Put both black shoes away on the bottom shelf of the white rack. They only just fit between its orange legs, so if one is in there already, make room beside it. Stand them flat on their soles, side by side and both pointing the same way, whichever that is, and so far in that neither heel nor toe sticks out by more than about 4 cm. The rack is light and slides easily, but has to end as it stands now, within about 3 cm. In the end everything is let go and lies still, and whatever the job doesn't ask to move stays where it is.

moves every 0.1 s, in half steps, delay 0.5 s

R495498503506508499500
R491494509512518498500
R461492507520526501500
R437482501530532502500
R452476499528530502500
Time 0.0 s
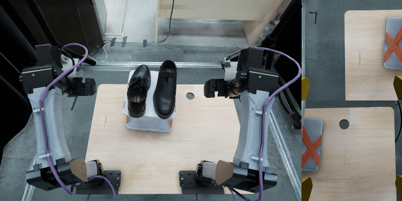C559 R567647349500589546600500500093 L430646350501588548600499500093

R456474498530532504500
R453478504532534504500
R434486499531532506500
R455482502527530506500
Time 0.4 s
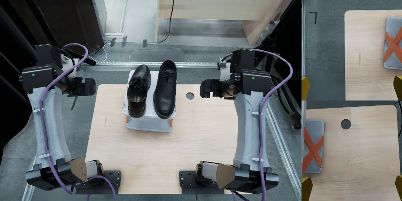C559 R562649349501588547600501497093 L430646350501588548600499500093

R463480505529532506500
R457484506529532506500
R435490501529526506500
R451486503527524508500
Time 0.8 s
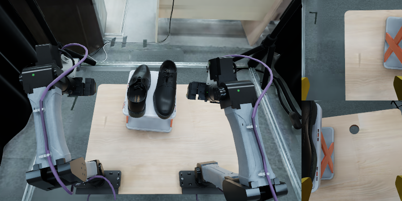C559 R550649347503583555599503490093 L430646350501588548600499500093

R457480506529528510500
R449478505529528510500
R431480501531524510500
R447482505527522510500
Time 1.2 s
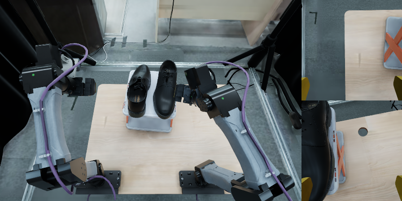C559 R538649346505579562599506485093 L430646350501588548600499500093

R451482501527524508500
R448486497530522504500
R433490489528520500500
R458486496524518499500
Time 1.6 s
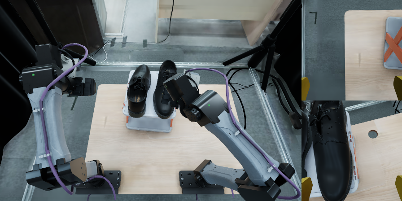C559 R527649344505573568598511482093 L430646350501588548600499500093

R462482499526518500500
R458476496531516498500
R437478491531510494500
R454482496525510493500
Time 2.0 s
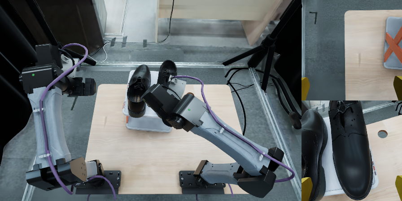C559 R515650342506567574597514479093 L430646350501588548600499500093

R460486497526508487500
R464482497527506483500
R457484492525500479500
R470486496521502479500
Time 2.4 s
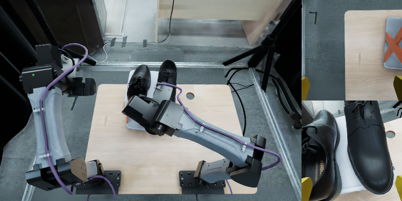C559 R503651340508561579596517478093 L430646350501588548600499500093

R482486498519500478500
R488482498517500478500
R486484496517498476500
R486486496515498476500
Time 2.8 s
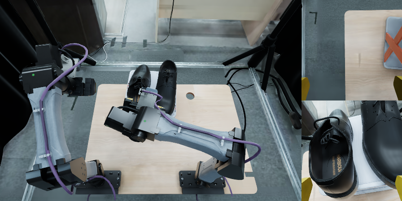C559 R493653338509554584597515480093 L430646350501588548600499500093

R492486497513498478500
R496484499513498480500
R498484500513498482500
R498484500510498483500
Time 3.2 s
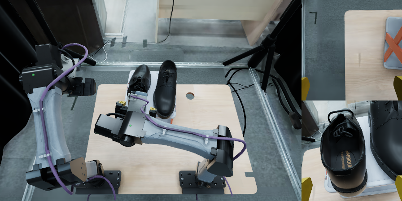C559 R487655337511550586598509482093 L430646350501588548600499500093

R498486500510498487500
R498486500507500493500
R502486500509500495500
R502486500509500493500
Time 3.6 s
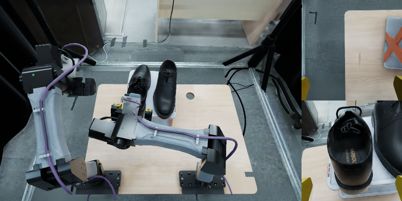C559 R484656337512548587599504484093 L430646350501588548600499500093

R502486500507500493500
R502486500507500493500
R502486500507500493500
R502486500507500493500
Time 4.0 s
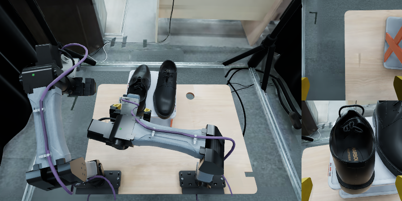C559 R483656337512547587599503485093 L430646350501588548600499500093

R502486500507500493500
R502486500507500493500
R504490499507500493500
R506494501505500495500
R506496501
R506496501
R506498501
R506498501
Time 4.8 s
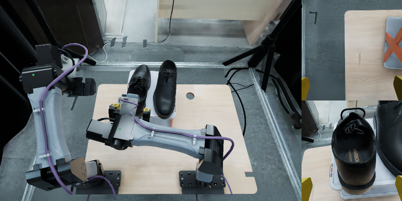C559 R482655336512546588599503485093 L430646350501588548600499500093

R506498501
R506498501
R506498501
R506498501
R506500501
R504500499
R504500499
R504500499
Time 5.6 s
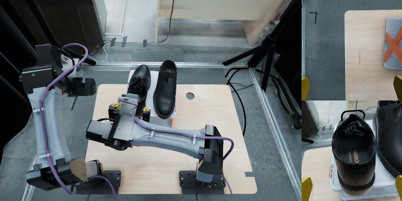C559 R482655336512545589599502485093 L430646350501588548600499500093

hold
hold
R499504506502500502500
R494508511505498507500
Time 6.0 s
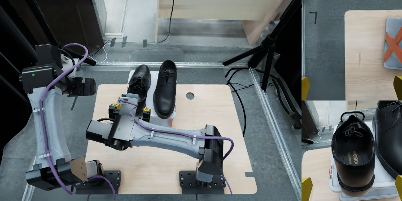C559 R482655337513544589599502485093 L430646350501588548600499500093

R493528523505498507500
R494540531503496508500
R497540540502496512500
R500528544504498517500
R497514538503498519500
R492508531502496518500
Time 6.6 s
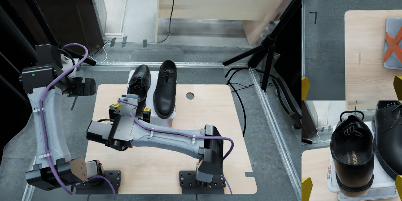C559 R482656337513543589599499486093 L430646350501588548600499500093

R492506525502496516500
R497506524500498514500
R499504520500498514500
R498498516498498514500
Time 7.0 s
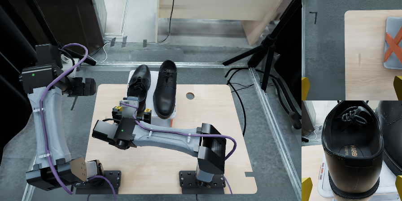C559 R484666341514543589599496486093 L430646350501588548600499500093

R500500514498498512500
R502498512498500512500
R504500513498500512500
R507496509499500508500
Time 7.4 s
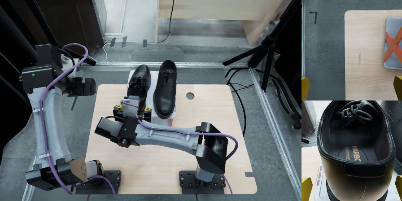C559 R483669345514541590599497486093 L430646350501588548600499500093

R509490507497500506500
R507488505499500506500
R505488505499500508500
R505488505499500508500
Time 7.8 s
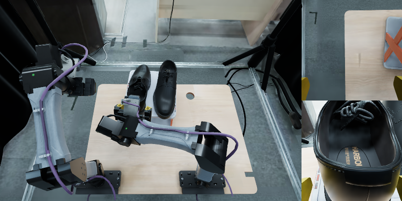C559 R484670346514541590599497486093 L430646350501588548600499500093

R505488505499500508500
R505488505499500508500
R505488505499500508500
R505488505499500508500
R505488505499500508500
R502492502497498506500
hold
R496504499
R496504501
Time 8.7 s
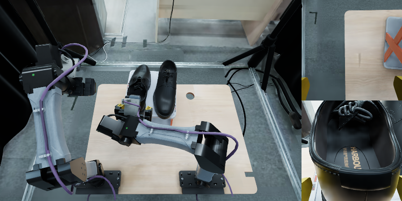C559 R484671346515541590599496486093 L430646350501588548600499500093

R496504501
R496504501
R496504501
R496504501
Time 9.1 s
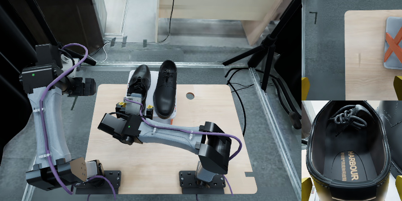C559 R485669347514542590599498485093 L430646350501588548600499500093

R496504501
R496502499
R498502502
hold
hold
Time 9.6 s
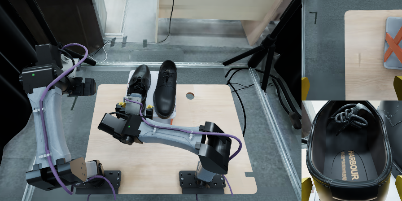C559 R485669347514542590599497486093 L430646350501588548600499500093

R498500500502500502460
R498498500500500502460
R500498500500500500460
R500498500500500500460
R500498500500500500460
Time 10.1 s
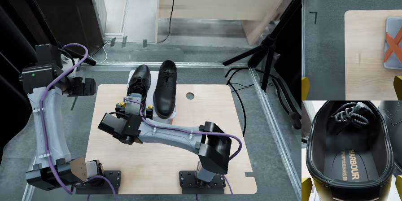C559 R485669347514543589599498486093 L430646350501588548600499500093

R500498498500500500460
hold
hold
R500468502509502507490
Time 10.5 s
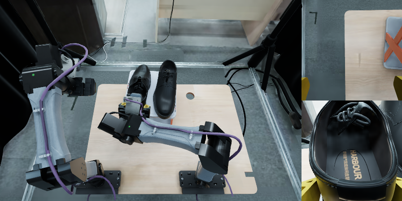C559 R485669347513543590599498486070 L430646350501588548600499500093

R497438506518504515490
R492428499516498516490
R487420490516490516490
R481410477518480517490
R477404464522470519490
R471414450522462519490
R467422445522456519490
R465428443519456521490
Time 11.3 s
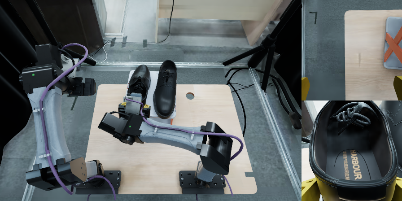C559 R485668347511544589599499488070 L430646350501588548600499500093

R464430440517454523490
R462430438517454525490
R460432436515452526490
R463436434514452528490
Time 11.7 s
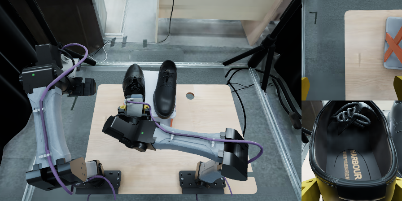C559 R484662340494543590600502505070 L430646350501588548600499500093

R463438432512452528490
R474454428507454523490
R482468425502456518490
R483466445500470518490
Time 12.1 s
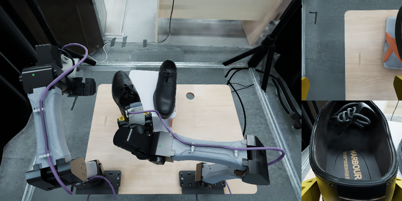C559 R482659329471541586595502531070 L430646350501588548600499500093

R499470449498484516490
R513476451496496512490
R528494445491506505490
R539508451488518502490
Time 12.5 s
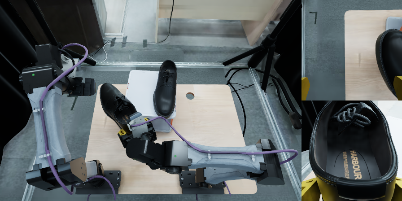C559 R481660318450541576584501554070 L430646350501588548600499500093

R539508469488526502490
R540506475489536505490
R538504477491544507490
R533510468489548507490
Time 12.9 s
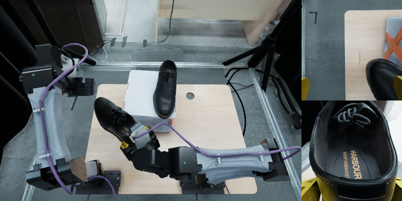C559 R482663307442546567575500566070 L430646350501588548600499500093

R531516468487548506490
R525504481493542509490
R524500485496542512490
R520496485500540512490
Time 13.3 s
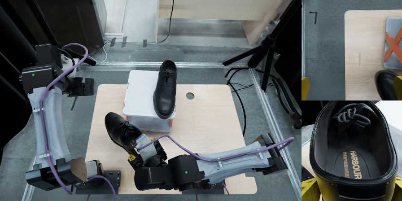C559 R490672299451558565578497562070 L430646350501588548600499500093

R514496484503536508490
R512496487505532507490
R511492493509528505490
R511488495512522504490
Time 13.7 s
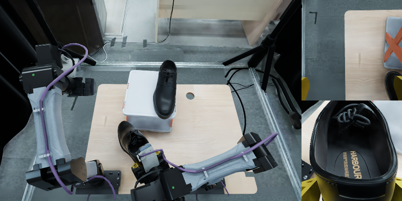C559 R495679292466567566587498548070 L430646350501588548600499500093

R508486497514518502490
R506482499514512500490
R502482500517508496490
R495484503516504500490
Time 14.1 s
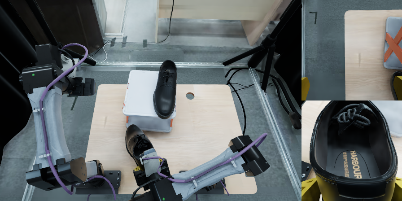C559 R497683288476570567594500534070 L430646350501588548600499500093

R491486507516502502490
R493482509516500502490
R493482509516500502490
R493482509516500502490
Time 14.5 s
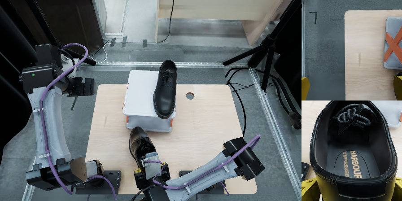C559 R498685286481571568597502526070 L430646350501588548600499500093

R493482509516498502490
R493482509516498502490
R493482509516498502490
R493482509516498502490
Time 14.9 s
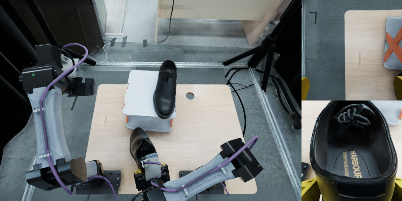C559 R498685285482571568597502524070 L430646350501588548600499500093

R493482509516498500490
R495482509516498500490
R495482509516498500490
R494480511516498502490
R494480511516498502490
R494482511516498502490
R494482511516498502490
R494480511516498502490
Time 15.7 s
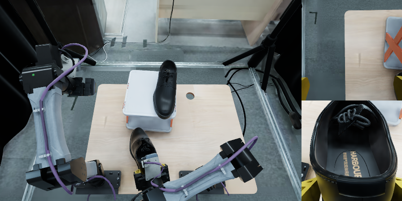C559 R498686285482571568597502524070 L430646350501588548600499500093

R494482511516498502490
R494480511516498502490
R494480511516498502490
R494482511516498502490
R494482511516498502490
R494480511516498502490
R494480511516498502490
R494480511516498502490
R494480511516498502490
R494480511516498502490
R494482511516498500490
R497484510514498500490
R499486508510500499490
R501488506508500499490
R501488506506500499490
R501490506506498497490
R501490506506498497490
R487492518516500504490
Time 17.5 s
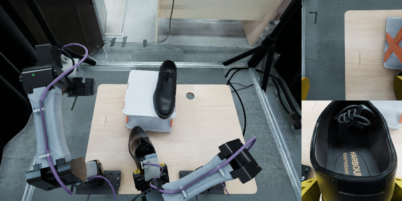C559 R497685285481568571597502525070 L430646350501588548600499500093

R473496533525500511490
R466508556535506513490
R463524576540510516490
R475522563533510509490
R475524563531510508490
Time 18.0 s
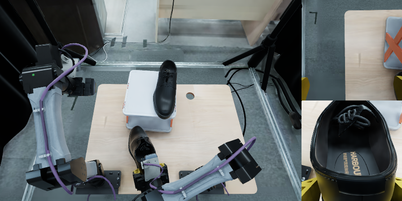C559 R497684286481568571597502524070 L430646350501588548600499500093

R469524564533512509490
R474522559529510508490
R476528569532514504490
R476526573532514504490
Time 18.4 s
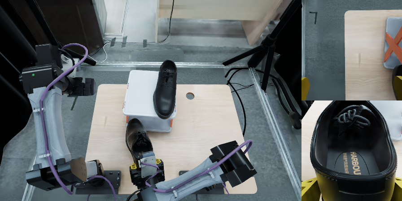C559 R494687293481557580598503520070 L430646350501588548600499500093

R477518563528510504490
R480520570528512502490
R482518574530512502490
R484512560528508502490
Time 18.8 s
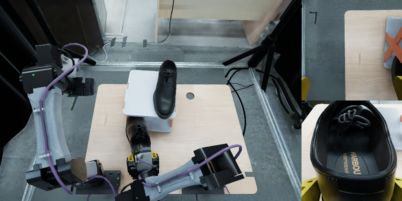C559 R490692301487547587599504513070 L430646350501588548600499500093

R486512569526510500490
R486508575526512500490
R486506589524514501490
R488502599522518503490
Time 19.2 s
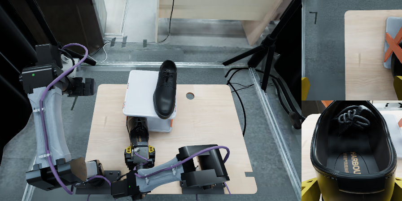C559 R487696311494538592600504505070 L430646350501588548600499500093

R483492595517516506490
R474488589517514510490
R475490579515512510490
R476492573513510510490
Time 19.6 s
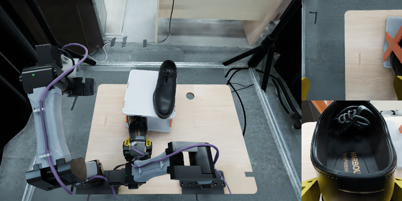C559 R486700321501531595600504498070 L430646350501588548600499500093

R480496558509506509490
R482500542507504511490
R484510526503500510490
R488522514501500510490
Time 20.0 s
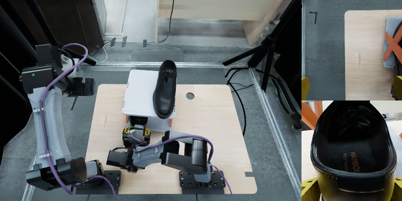C559 R485702335510528596599504489070 L430646350501588548600499500093

R493538509495498505490
R495552505492496503490
R495542503492496503518
R497526504492496503518
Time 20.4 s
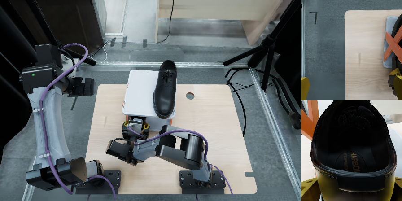C559 R484704342513526596599503486070 L430646350501588548600499500093

R497516504493496505516
R497520504491496505500
R503518492492494501500
R509516479492492497500
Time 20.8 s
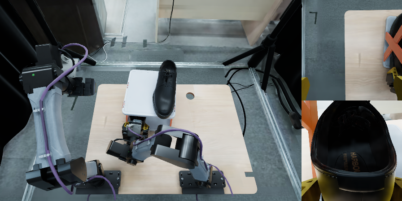C559 R484709342513528595599500486071 L430646350501588548600499500093

R502512454490484499500
R491508432487474504500
R483488417488466511506
R483476419488464514506
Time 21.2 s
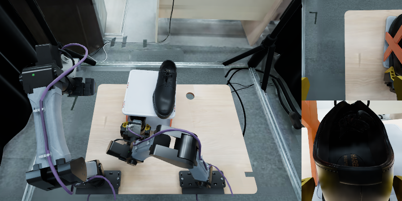C559 R484709342513527595599500486087 L430646350501588548600499500093

R484480439486470514500
R488478442487468508500
R493474434485462504500
R496484443486466502500
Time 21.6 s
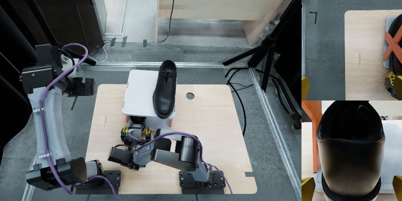C559 R484710336507527596600497493088 L430646350501588548600499500093

R494492459486472502500
R493508475486480500500
R499518480486482496500
R494514485486486500500
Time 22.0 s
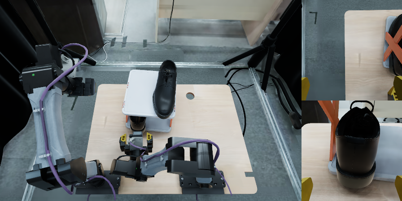C559 R484703325493526596600499507092 L430646350501588548600499500093

R491508491488490502500
R491510493488492502500
R491512493488492502500
R489512492487492504500
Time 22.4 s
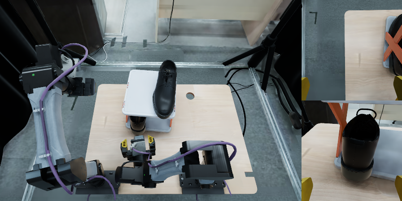C559 R485699320484526595599498517092 L430646350501588548600499500093

R489512492487492504500
R489512492487492504500
R489512492487492504500
R489512492487492504500
R489512492487492504500
R489512492487492504500
R489512492487492504500
R491510493490492503500
R495510495492494501500
R497510495494494501500
R496508497496496499500
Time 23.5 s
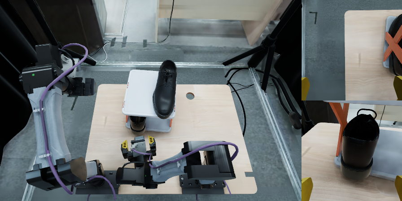C559 R485698319483526595598497518092 L430646350501588548600499500093

R496508497
R496508497
R496508497
R496508497
